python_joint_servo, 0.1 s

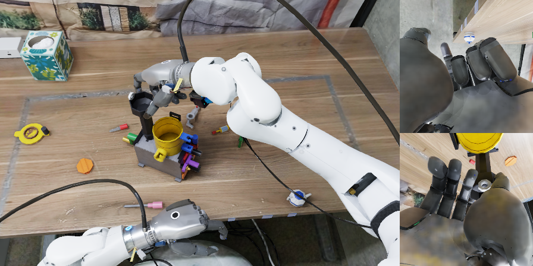R joints -16 -34 -49 -122 -33 -30 55, 519 84 250, -17 69 -71, 97 25 1, 55, tips -68 131 239, -67 203 238, -92 134 186, -105 129 163, -107 127 139. L joints 64 39 35 -99 53 -46 13, 236 -73 65, -7 -63 -77, 70 -58 41, 22, tips -70 145 218, -69 178 219, -36 153 135, -15 153 131, 1 157 123. Camera 23 -17 876, 55 -3 -84, -5 -100 0
right.servo_j([-0.275, -0.599, -0.848, -2.128, -0.575, -0.523, 0.964])
right.gripper.move(0.055)
right.move_thumb(-0.068, 0.131, 0.239)
right.move_index(-0.067, 0.203, 0.238)
right.move_middle(-0.092, 0.134, 0.186)
right.move_ring(-0.105, 0.129, 0.163)
right.move_little(-0.107, 0.127, 0.139)
left.servo_j([1.113, 0.678, 0.616, -1.728, 0.917, -0.799, 0.234])
left.gripper.move(0.022)
left.move_thumb(-0.070, 0.145, 0.218)
left.move_index(-0.069, 0.178, 0.219)
left.move_middle(-0.036, 0.153, 0.135)
left.move_ring(-0.015, 0.153, 0.131)
left.move_little(0.001, 0.157, 0.123)

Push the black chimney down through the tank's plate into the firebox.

right.servo_j([-0.289, -0.601, -0.858, -2.113, -0.579, -0.510, 0.942])
right.gripper.move(0.011)
right.move_index(-0.068, 0.202, 0.238)
right.move_ring(-0.105, 0.129, 0.162)
left.gripper.move(0.023)
left.move_index(-0.068, 0.177, 0.218)
